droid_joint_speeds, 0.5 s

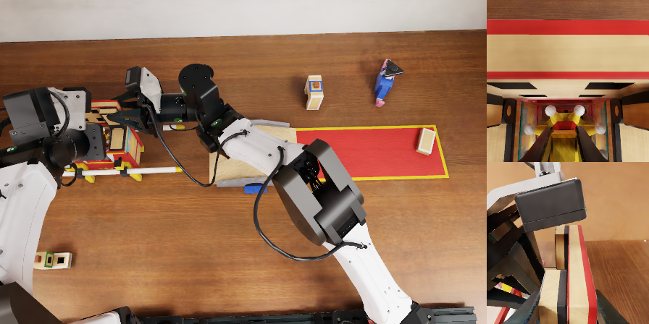R joints 40 144 109 35 -50 0, 416 270 198, -1 100 -1, 100 1 -2, 31. L joints 14 86 61 -29 8 11, 384 325 154, 57 0 -82, 2 -100 1, 16. Camera 66 30 793, 36 -1 -93, -3 -100 0

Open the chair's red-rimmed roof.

[0.00, 0.00, 0.00, 0.00, 0.00, 0.00, 1.00, 0.00, 0.00, -0.02, 0.02, 0.00, -0.01, 0.69]
